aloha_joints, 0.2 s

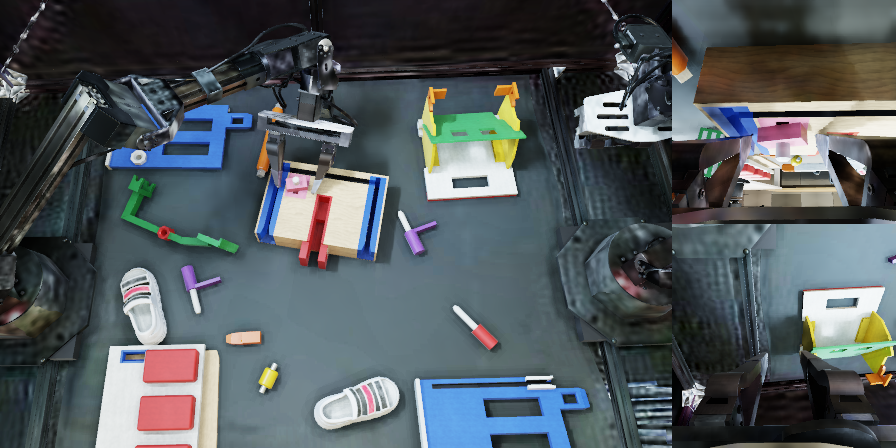R joints -65 -48 50 0 68 25, 161 -388 186, 30 12 -94, -2 99 12, 31. L joints 37 56 -42 -31 111 -43, 174 46 56, -70 18 -69, -24 -97 0, 49. Camera -231 -17 837, 39 0 -92, -3 -100 -1
[0.639, 0.976, -0.725, -0.543, 1.935, -0.758, 0.81, -1.138, -0.845, 0.879, -0.005, 1.192, 0.443, 0.51]

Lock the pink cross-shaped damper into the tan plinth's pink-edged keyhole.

[0.671, 0.872, -0.573, -0.583, 1.806, -0.812, 0.82, -1.138, -0.845, 0.879, -0.005, 1.192, 0.443, 0.52]
